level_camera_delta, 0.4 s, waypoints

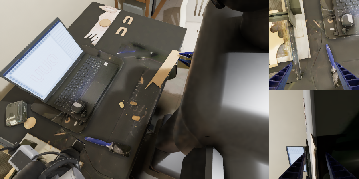R 282 697 574, -85 16 50, 13 99 -9, 44. L -222 499 -2, -39 88 28, 52 -4 85, 93. Camera 698, 0 90 44, 100 0 0

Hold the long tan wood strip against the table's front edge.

R496500504500499500482 L525532529490493481499
